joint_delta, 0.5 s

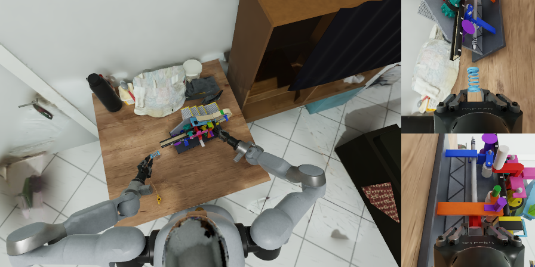R joints -14 41 -74 77 -30 6 47, 562 -107 85, 65 76 3, -4 -1 100, 24. L joints 19 -2 73 -135 -13 31 -30, 401 237 109, 83 -22 -51, -56 -25 -79, 27. Camera 78 -21 1264, 36 -2 -93, -8 -100 -1

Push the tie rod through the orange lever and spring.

R500500500500500500500476 L565382476558553587426473
